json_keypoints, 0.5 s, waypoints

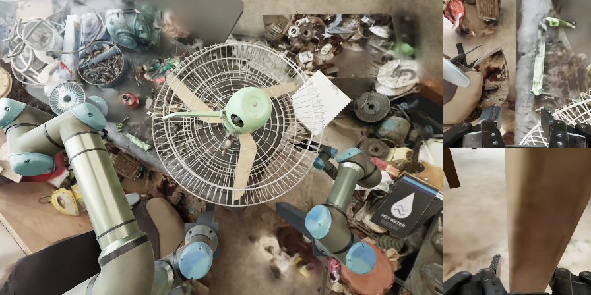R 556 -386 -608, 41 67 -61, 86 -51 2, 56. L 430 649 229, -16 -27 -95, 86 -51 0, 52. Camera 340 212 1006, 10 -1 -99, -2 -100 1
{"right": {"points": [506.2, -466.6, -534.9, 522.9, -366.4, -609.3, 588.5, -405.0, -607.5]}, "left": {"points": [449.1, 680.9, 343.2, 461.2, 630.8, 229.1, 399.6, 667.2, 229.0]}}

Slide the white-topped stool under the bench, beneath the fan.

{"right": {"points": [498.2, -461.4, -535.9, 514.8, -361.0, -609.9, 580.0, -399.4, -608.7]}, "left": {"points": [449.1, 680.9, 343.1, 461.5, 630.6, 229.0, 399.4, 667.3, 228.9]}}
